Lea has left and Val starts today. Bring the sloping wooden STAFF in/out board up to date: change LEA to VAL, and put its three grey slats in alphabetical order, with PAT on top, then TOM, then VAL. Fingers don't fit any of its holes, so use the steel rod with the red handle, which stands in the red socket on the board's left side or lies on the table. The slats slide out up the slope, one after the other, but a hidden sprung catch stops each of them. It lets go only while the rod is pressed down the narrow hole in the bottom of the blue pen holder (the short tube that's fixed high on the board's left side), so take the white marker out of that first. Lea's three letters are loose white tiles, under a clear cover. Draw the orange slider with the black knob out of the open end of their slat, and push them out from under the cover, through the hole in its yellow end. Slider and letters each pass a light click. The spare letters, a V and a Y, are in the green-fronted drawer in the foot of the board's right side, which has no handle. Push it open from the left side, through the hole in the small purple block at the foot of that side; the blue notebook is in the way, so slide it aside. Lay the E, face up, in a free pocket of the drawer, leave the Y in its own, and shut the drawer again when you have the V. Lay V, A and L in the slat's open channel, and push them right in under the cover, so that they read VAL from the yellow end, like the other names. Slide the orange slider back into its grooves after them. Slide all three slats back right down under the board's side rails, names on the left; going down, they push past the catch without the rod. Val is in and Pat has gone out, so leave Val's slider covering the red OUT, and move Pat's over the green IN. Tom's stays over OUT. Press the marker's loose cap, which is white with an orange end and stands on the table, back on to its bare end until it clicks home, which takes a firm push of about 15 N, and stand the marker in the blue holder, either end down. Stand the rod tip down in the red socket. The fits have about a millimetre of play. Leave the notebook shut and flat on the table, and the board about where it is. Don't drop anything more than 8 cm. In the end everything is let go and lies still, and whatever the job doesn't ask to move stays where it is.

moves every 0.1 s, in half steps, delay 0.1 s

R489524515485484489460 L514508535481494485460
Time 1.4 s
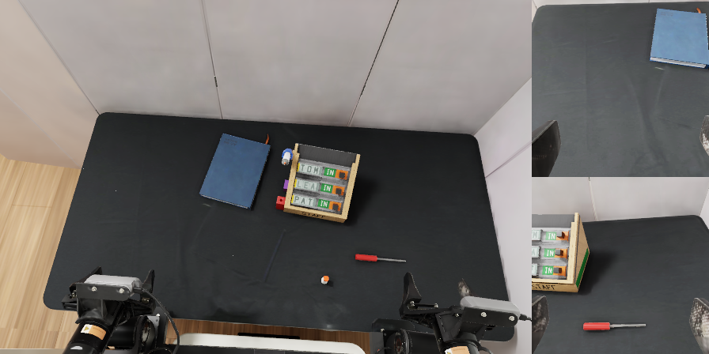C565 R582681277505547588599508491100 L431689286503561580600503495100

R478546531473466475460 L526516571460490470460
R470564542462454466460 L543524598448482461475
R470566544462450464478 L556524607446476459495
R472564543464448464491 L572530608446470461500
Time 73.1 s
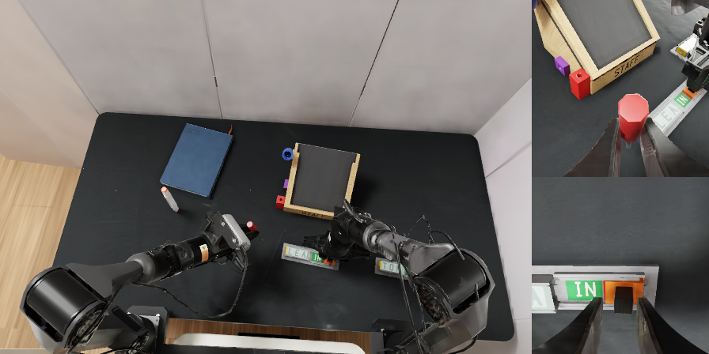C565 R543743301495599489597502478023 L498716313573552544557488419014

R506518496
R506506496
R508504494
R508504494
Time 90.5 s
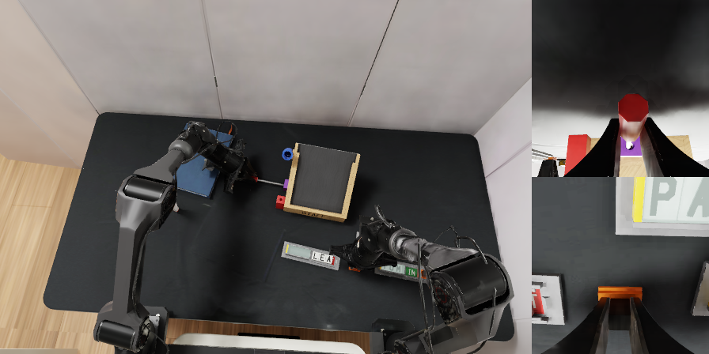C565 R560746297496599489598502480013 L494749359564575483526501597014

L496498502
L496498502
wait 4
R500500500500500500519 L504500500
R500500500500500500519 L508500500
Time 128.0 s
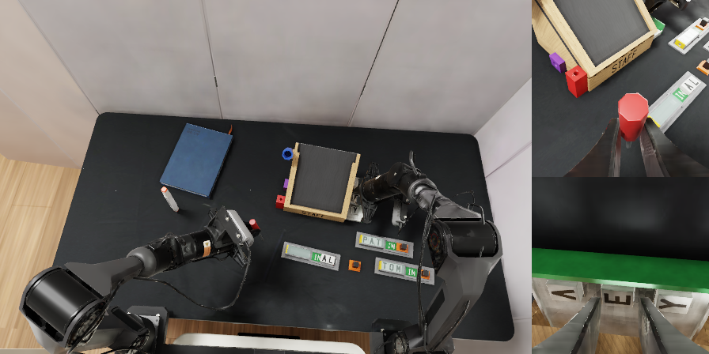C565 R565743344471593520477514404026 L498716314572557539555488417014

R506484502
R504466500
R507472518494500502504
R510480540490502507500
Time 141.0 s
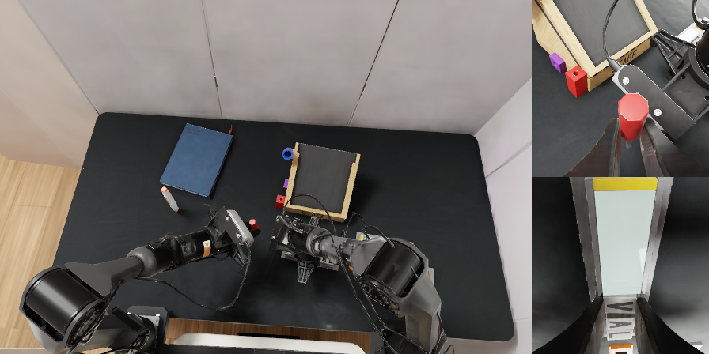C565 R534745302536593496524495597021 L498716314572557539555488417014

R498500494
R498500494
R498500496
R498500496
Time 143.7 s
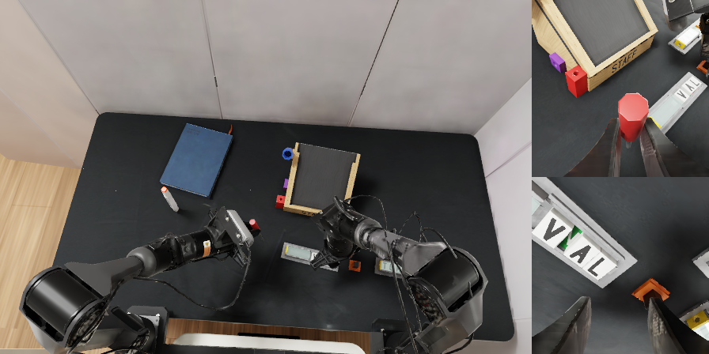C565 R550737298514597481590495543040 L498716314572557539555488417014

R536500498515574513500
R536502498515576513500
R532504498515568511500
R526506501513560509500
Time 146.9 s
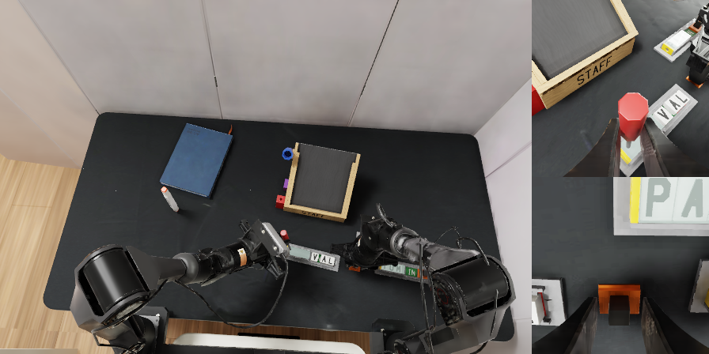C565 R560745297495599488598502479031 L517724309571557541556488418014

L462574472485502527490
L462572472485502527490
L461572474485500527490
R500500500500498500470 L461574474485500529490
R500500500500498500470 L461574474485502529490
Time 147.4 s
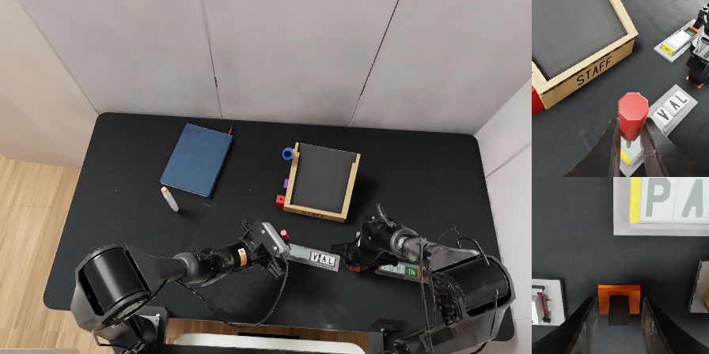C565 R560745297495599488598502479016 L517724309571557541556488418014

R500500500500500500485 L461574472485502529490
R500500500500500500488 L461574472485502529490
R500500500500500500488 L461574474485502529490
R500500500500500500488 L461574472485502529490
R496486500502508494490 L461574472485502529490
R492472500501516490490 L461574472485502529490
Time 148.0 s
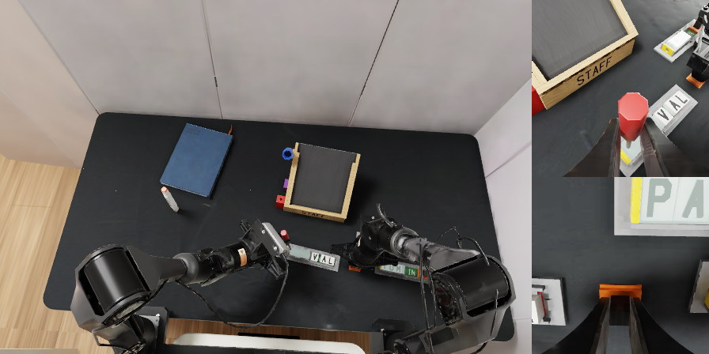C565 R560745297496599489597501477013 L517724309571557541556488418014

R484472503501536480490 L461574472485502529490
R480476507502548470490 L461574472485502529490
R478482507502556464490 L461574472485502529490
R480488505502558462490 L461574472485502529490
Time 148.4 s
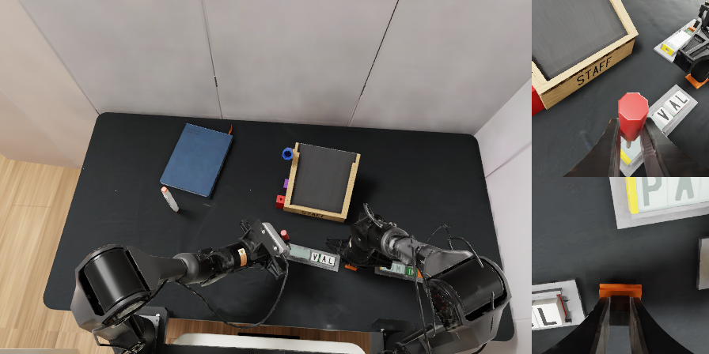C565 R556742298506599490589490456013 L517724309571557541556488418014

R484488501502554464490 L461574472485502529490
R488488501500550468490 L461574472485502529490
R494490500501538474490 L461574472485502529490
R496490500501526480490 L461574472485502529490
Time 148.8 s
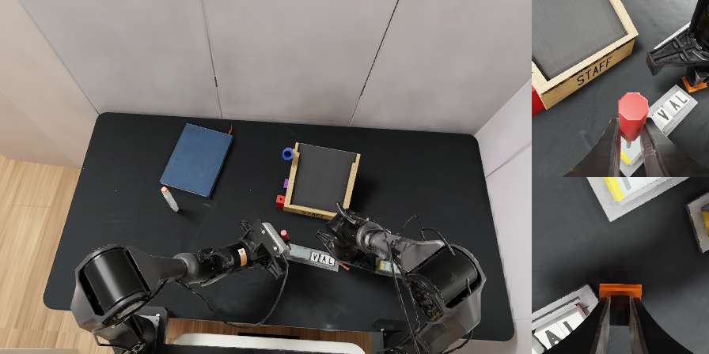C565 R553742298519597486569476432013 L517724309571557541556488418014

R500492500499514486490 L461574472485502529490
R504492500500506492490 L461574472485502529490
R506492500 L461574472485502529490
R506494500 L461574472485502529490
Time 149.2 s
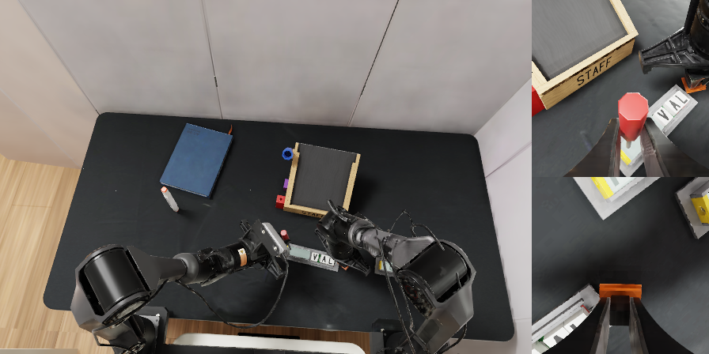C565 R552742298521597485565474429013 L517724309571557541556488418014

R506494500 L461574472485502529490
R506494500 L461574472485502529490
R504494500 L461574472485502529490
R502494500 L461574472485502529490
L461574472485502529490
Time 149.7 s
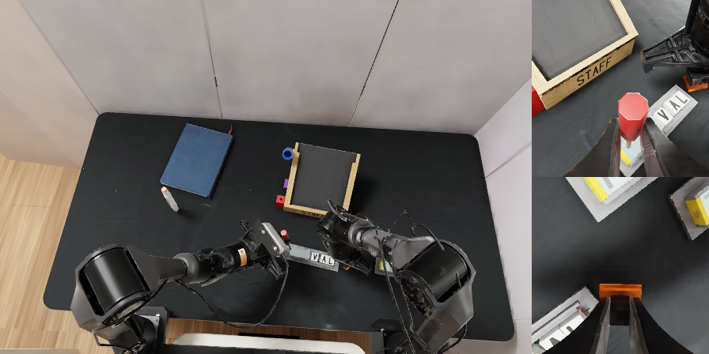C565 R553741298523596485565473429013 L517724309571557541556489418014

L461574472485502529490
L461574472485502529490
L461574472485502529490
R490504501 L461574472485502529490
R484508501502502502490 L461574472485502529490
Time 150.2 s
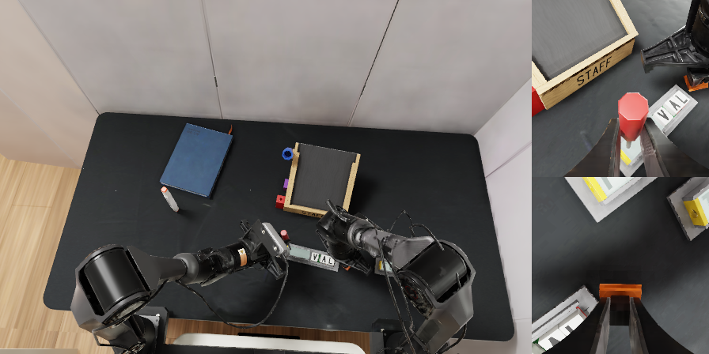C565 R553741298523596485565473429013 L517724309571557541556489418014

R470506504 L461574472485502529490
R460508506500502502490 L461574472485502529490
R452508508501502510490 L461574472485502529490
R452508508501502518490 L461574472485502529490
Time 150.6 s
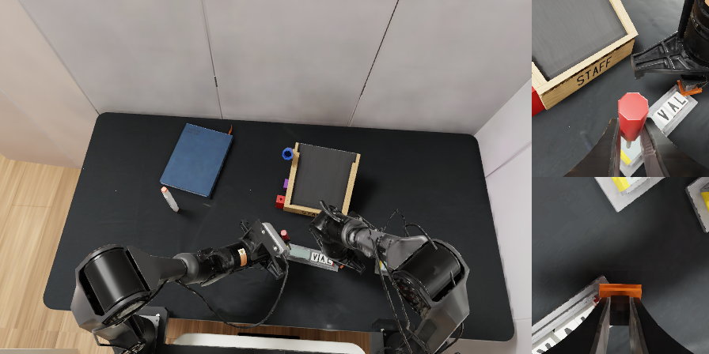C565 R547741300521597487566476428013 L517724309571557541556489418014

R456510506504502530490 L461574472485502529490
R456514510508500540490 L461574472485502529490
R455512512512500543490 L461574472485502529490
R455508516512502543490 L459574472485502529490
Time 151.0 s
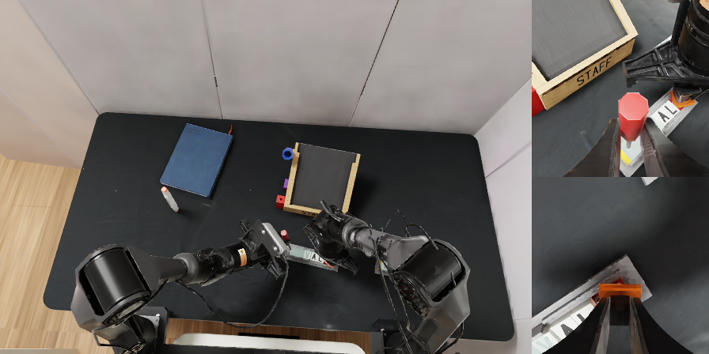C565 R542743300508599488568486428013 L517724309571557541556489418014

R453504516512502533490 L461574472485502529490
R451504519509500524490 L461574472485500529490
R453502518509502518490 L459574472485500529490
R453502520509502516490 L459574472485502529490
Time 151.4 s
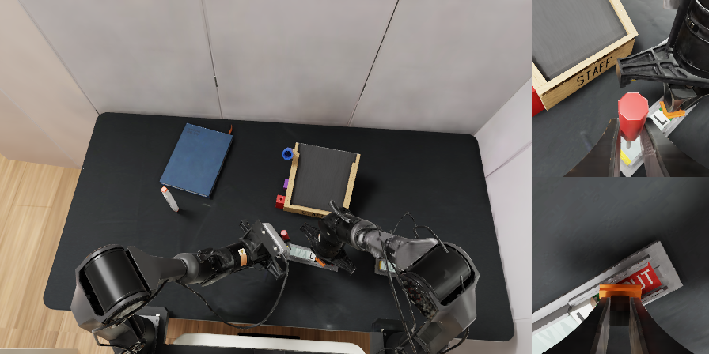C565 R537743301495599491569497428013 L517724309571557541556489418014

R463504518507502514490 L459574472485502529490
R475504513505500510490 L461574474485502527490
R483504511504500506490 L461574474485502527490
R487504511504500506490 L461572474485502527490
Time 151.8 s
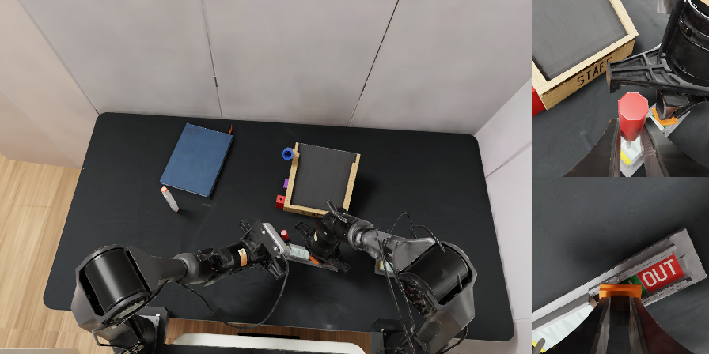C565 R534743302492599492569500428013 L517724309571557541556489418014

R487502511504502506490 L461572472483502527490
R488504509502502506490 L461574472483502527490
R492504504 L461574472485502529490
R494502504 L461574472485502529490
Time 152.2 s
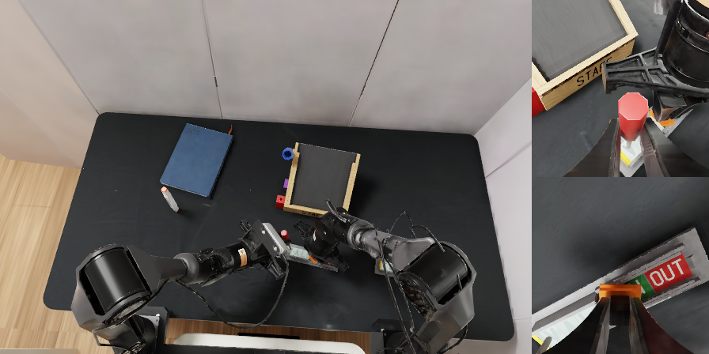C565 R533743303490599493569502428013 L517724309571557541556489418014

R494502504 L461574472485502529490
R494502504 L459574472483502529490
R522498495 L459574472483502529490
R547496488500502500490 L459574472483500529490
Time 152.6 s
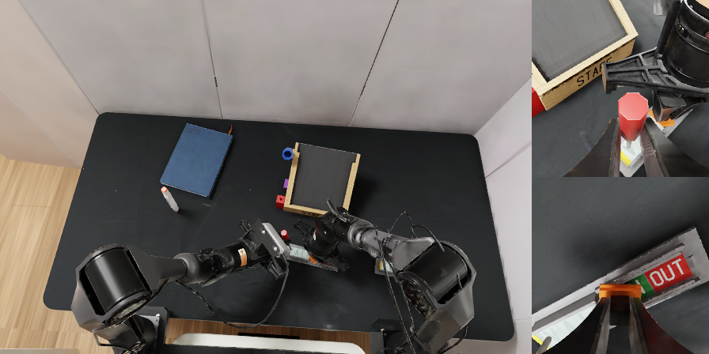C565 R533743303490599493569502428013 L517724309571557541556489418014

R563494481500482498490 L459574472485500529490
R575492474498462494490 L459574472485500529490
R569494474498440494490 L459574472483502529490
R563494475498426494490 L461574472485502529490
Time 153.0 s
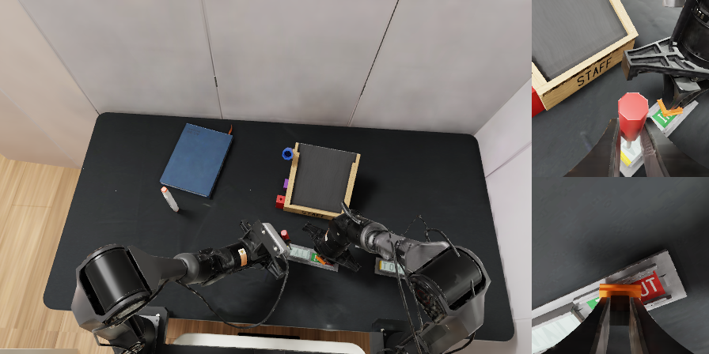C565 R542743302489599493581505442013 L517724309571557541556489418014

R559496475498420494490 L459574474483502529490
R559496473498418492490 L459574472485502529490
R561496473498416492490 L459574472483500529490
R561496473496416492490 L459574472483500529490
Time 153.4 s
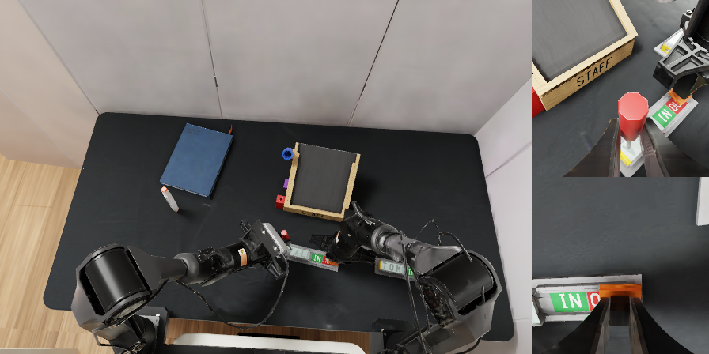C565 R548743300492599491597506478013 L517724309571557541556489418014

R541498478496442492490 L459574472483500529490
R521502483496470494490 L459574472483502529490
R507504486496490494490 L459574472483502529490
R499508488496496496490 L459574472485502529490
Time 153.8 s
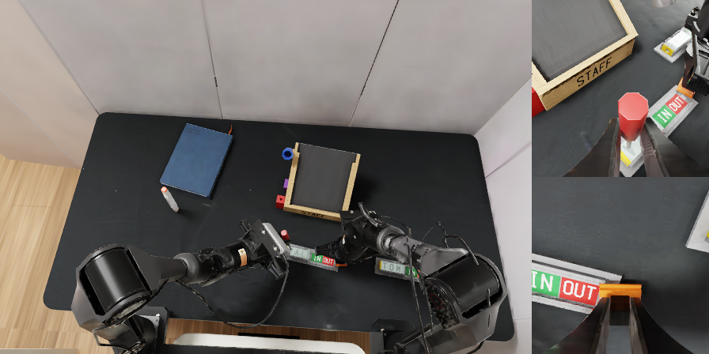C565 R551743300495599490600505500013 L517724309571557541556489418014

R501506488496498494490 L459574472485500529490
R505504490496498494490 L459574472483500529490
R508502492496498496490 L459574472483502529490
R510500493 L459574472483502529490
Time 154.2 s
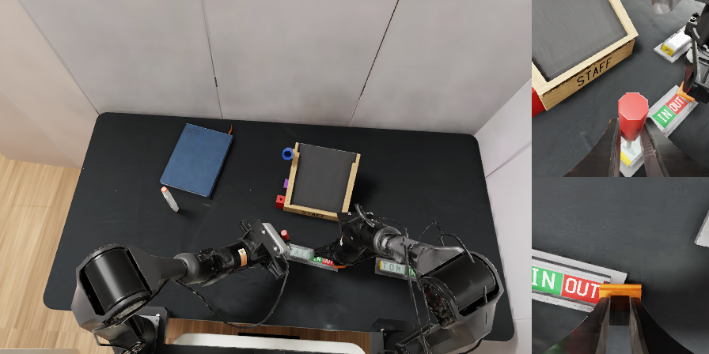C565 R550744299496599489600504501013 L517724309571557541556489418014

R510500493 L459574472485502529490
R510500493 L459574472483500529490
R510500493 L459574472483500529490
R508500496 L459574472483500529490
R506500496 L459574472485502529490
R504500494 L459574472485502529490
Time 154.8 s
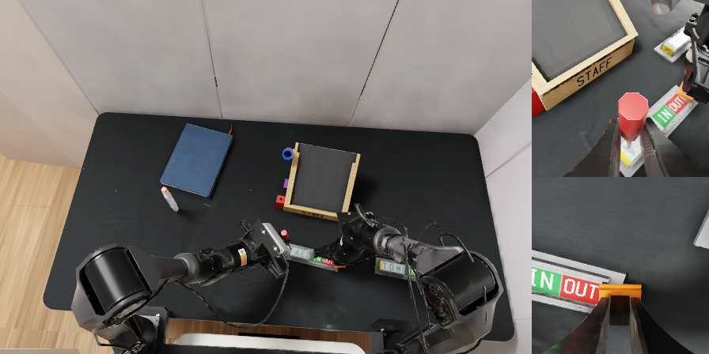C565 R550744299496599489600504502013 L517724309571557541556489418014

R504500494 L459574472483502529490
R504500496 L459574472483500529490
R502500496 L459574472483500529490
L459574472485500529490
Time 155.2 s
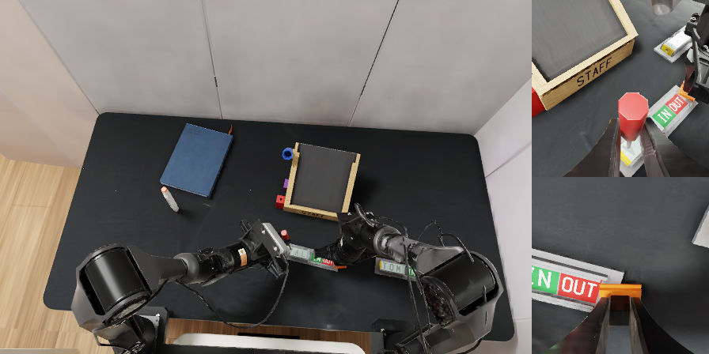C565 R550744298497599489600503502013 L517724309571557541556489418014

L459574472483502529490
L459574472483502529490
R496502500 L459574472483502529490
R490506503 L459574472485502529490
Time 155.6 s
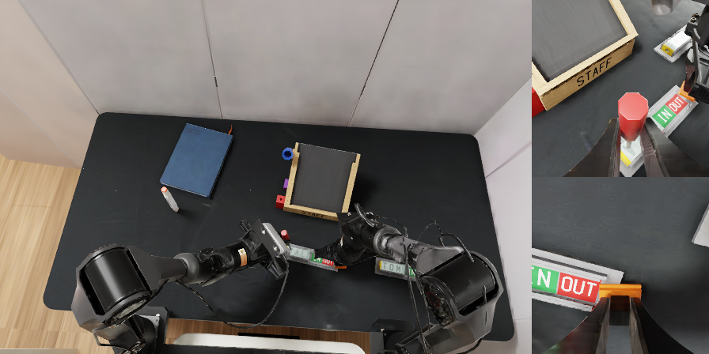C565 R550744298497599489600503502013 L517724309571557541556489418014

R494504506 L459574472483500529490
R499502512500500498490 L459574472483500529490
R501502516 L459574472483500529490
R503502520 L459574472485502529490
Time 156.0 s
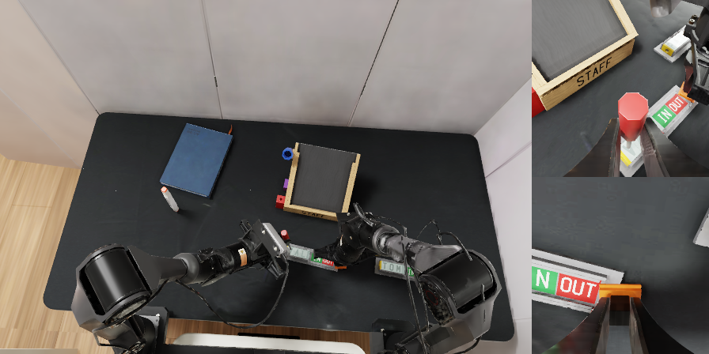C565 R550744299498599488600502503013 L517724309571557541556489418014

R497502514502514500490 L459574472485502529490
R493500510502528502490 L459574472483500529490
R490500509502536502490 L459574472483500529490
R488500507502540502490 L459574472483502529490
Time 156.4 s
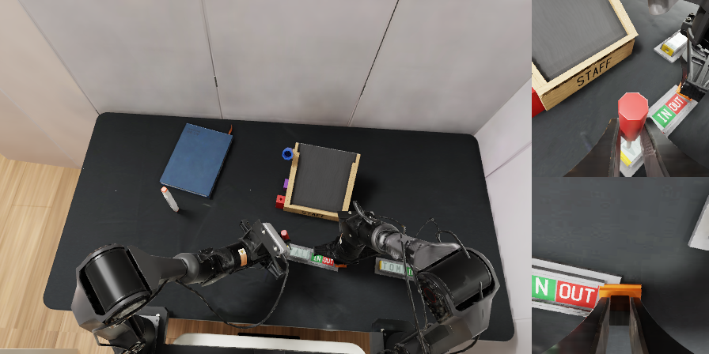C565 R551744299498599488600501494013 L517724309571557541556489418014

R480500509504534504490 L459574472483502529490
R473500511504528506490 L459574472483500529490
R468500510502520504490 L459574472483500529490
R462500508502512504490 L459574472485500529490
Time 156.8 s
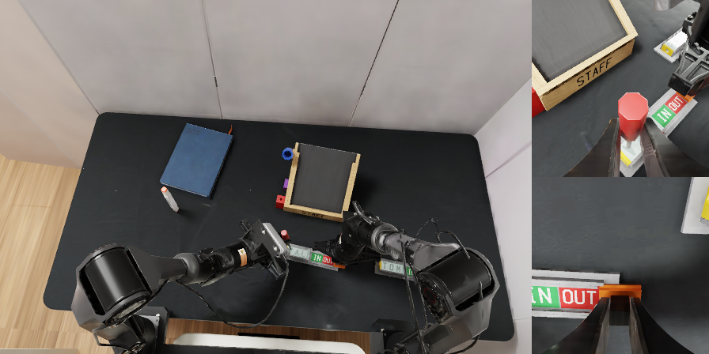C565 R549744299496599488598501479013 L517724309571557541556489418014

R460500508502508502490 L459574472485502529490
R460500508502506502490 L459574472483502529490
R470500508502506502490 L459574472483502529490
R480502505 L459574472483500529490
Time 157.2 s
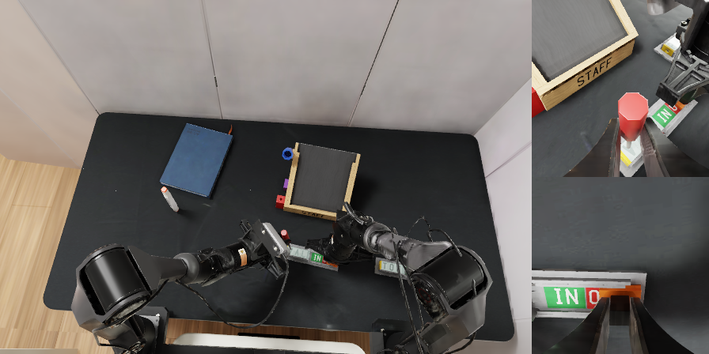C565 R544744300496599489597501477013 L517724310571557541556489418014

R488502503 L459574472485502529490
R488500503 L459574472485500529490
R490500503 L459574472483502529490
R490500503 L459574472483502529490
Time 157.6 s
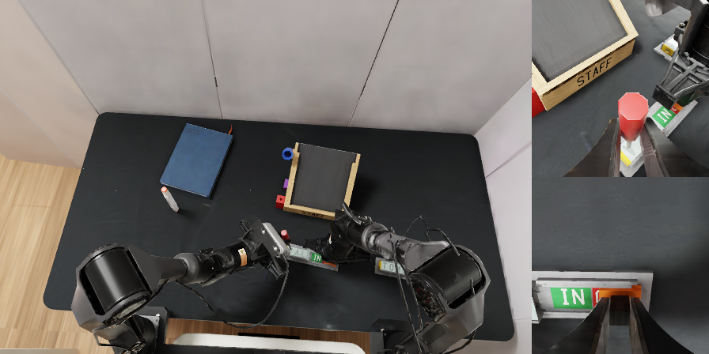C565 R544744300496599489597501476013 L517724310571557541556489418014

R492500502 L459574472483502529490
R494500502 L459574472483502529490
R496500502 L459574472483500529490
L459574472483500529490
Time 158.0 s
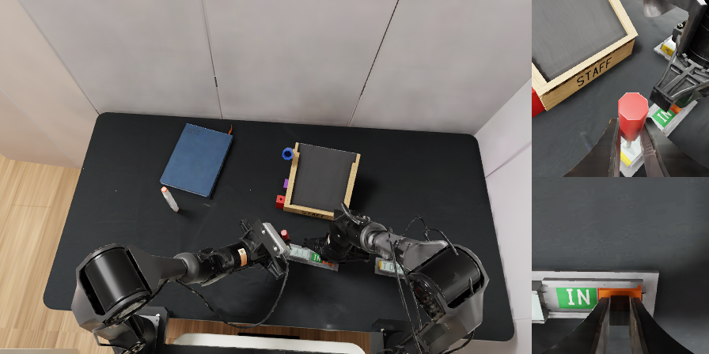C565 R543744300496599489597502476013 L517724309571557541556489418014

L459574472485500529490
L459574472485502529490
L473548479489502519490
L485520487493502510490
L496502492496502504490
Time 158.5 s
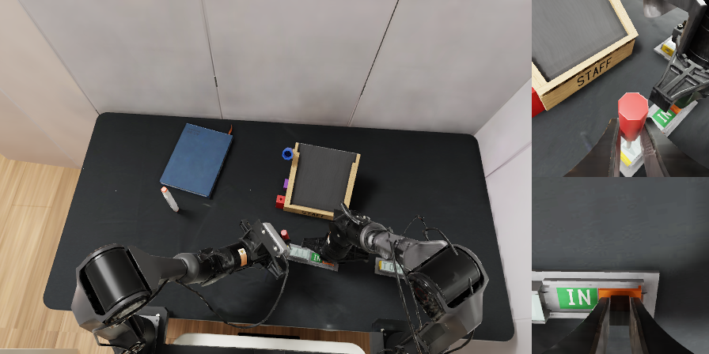C565 R543744300495599489597502476013 L517724309571557541556489418014

L506482498500502496490
L491458518504496504490
L474434539507490510490
L480430579509480520490
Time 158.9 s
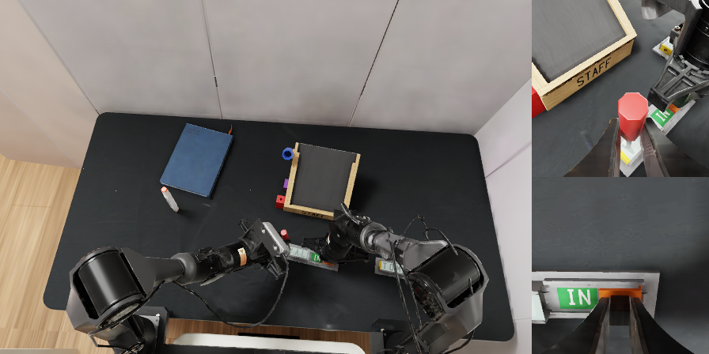C565 R543744300495599489597502475013 L516719311569558542558490419014

L492440609511472527490
R500472504 L496450624507476528490
R502442508502498500490 L497454630501484522490
R508416548516500495490 L495486604495492514490
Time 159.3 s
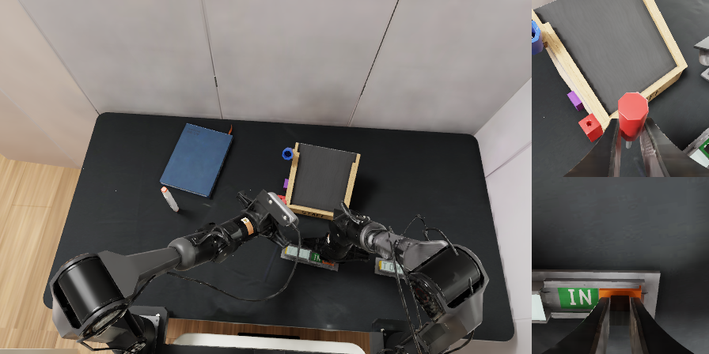C565 R543742301495599489597502476013 L515709332555563555568504427014

R514402585527500489490 L496516572497494510490
R514430573524500491490 L496524534496498506490
R512460541514500493490 L499516512
R511482511506500496490 L502502504
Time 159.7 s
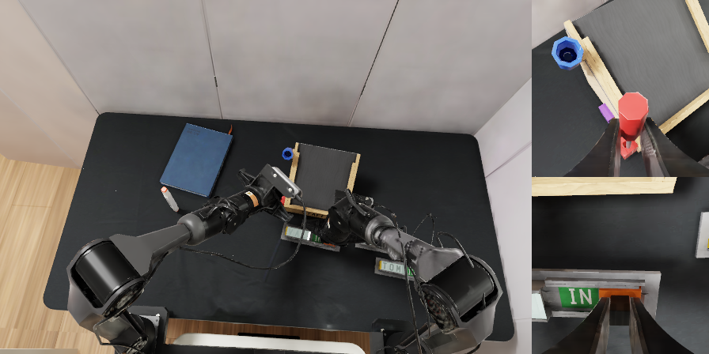C565 R543731311498600500597502475013 L514712341550567555570506429014

R510490501 L502496504
R508490504 L500496504
R506490504 L500496504
R506492502
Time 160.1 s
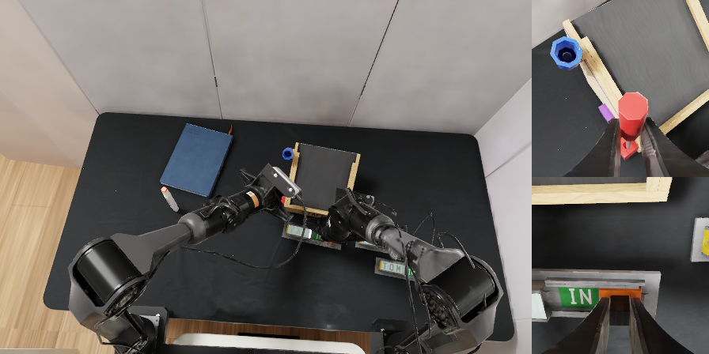C565 R543730311499600501597501476013 L514712341551566555570506429014

R504494500
R502496500
hold
hold
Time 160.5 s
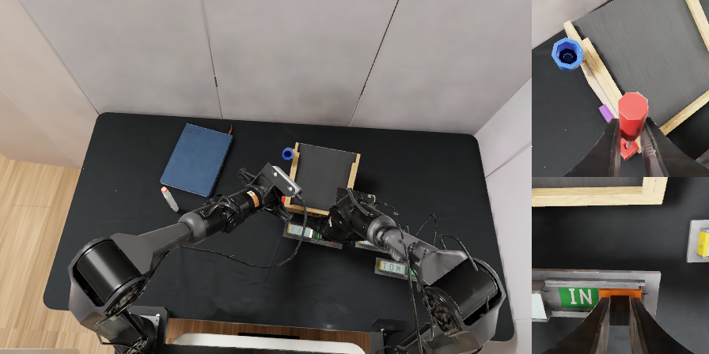C565 R544730311500600501597501476013 L514712341551567555570506429014

R510472542510500495490 L498514500498502498490
R518444583521500489490 L498526502498506496490
R528420613529500486490 L498522502498506496490
R536412620531500484490 L500514498498506496490
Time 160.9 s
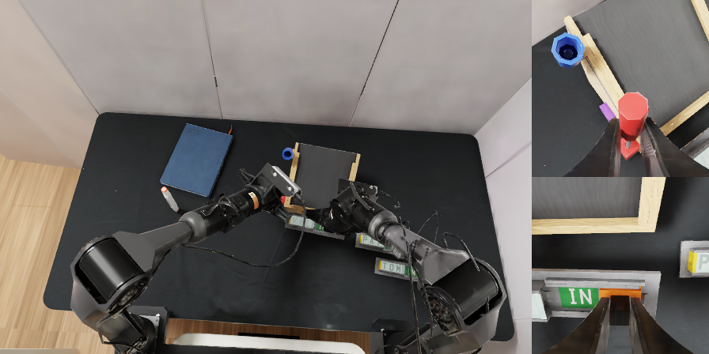C565 R546720324504599514597499476013 L513715342551567554569505428014

R540414618531500482490 L504506494
R542418616529500482490 L504502494
R538420616531500482490 L504502494
R534418618533500482490 L502502496
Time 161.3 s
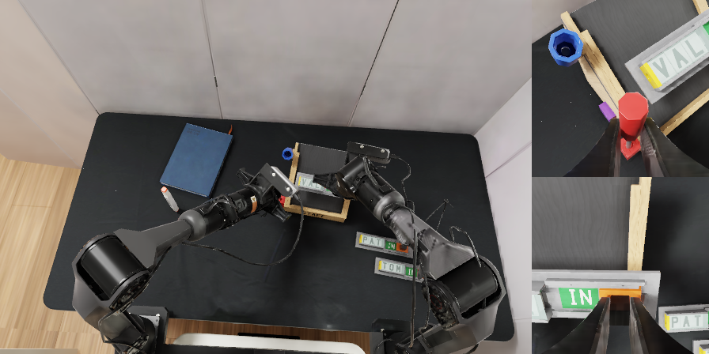C565 R552707342512595529597496474013 L514715342552567553568505427014

R522444607531500484490 L502502496
R511470598527498489490
R504510570516498493490
R499532552508498498490
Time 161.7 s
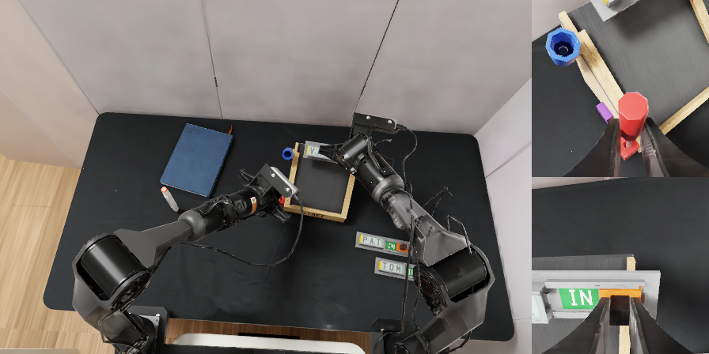C565 R556700356519589542596492473013 L514715341553566553568504427014

R496528532
R495516520
R493504516
R493500514504498502490
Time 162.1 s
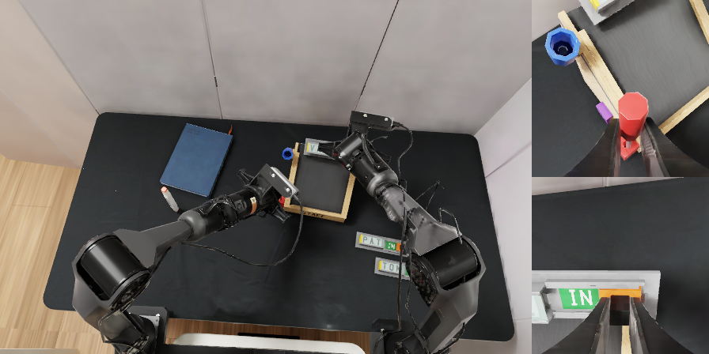C565 R556703358520589542596491473013 L514715341553566553568504427014

R493502512
R493502512
R495502510
R496500508
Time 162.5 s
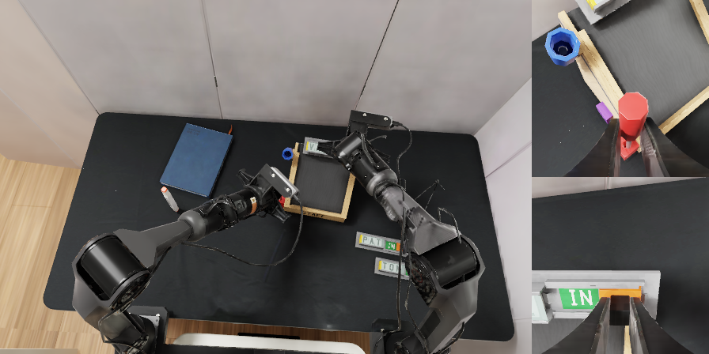C565 R555704360519588543596492474013 L514715341553566553568504427014

R498500504
hold
hold
hold
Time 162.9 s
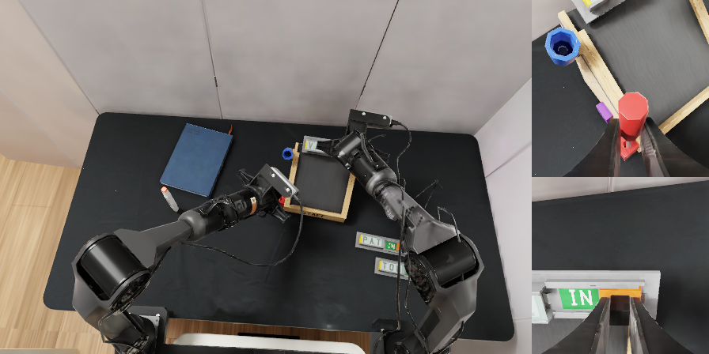C565 R555704360519588544596492474013 L514715341553566553568504427014

hold
R498508502500500506490 L500502502502498500490
R494514506503500510490 L498504504504498498490
R492514506502500508490 L500504504
R490514503500500506490
R482512501498498506490
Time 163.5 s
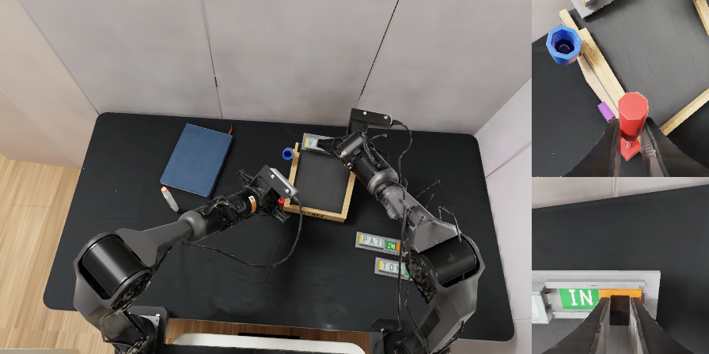C565 R555704362516587546596496474013 L514716342553565554568505427014

R474512501496496506490
R482514503498494508490
R492514506501492512490
R498518508501490514490
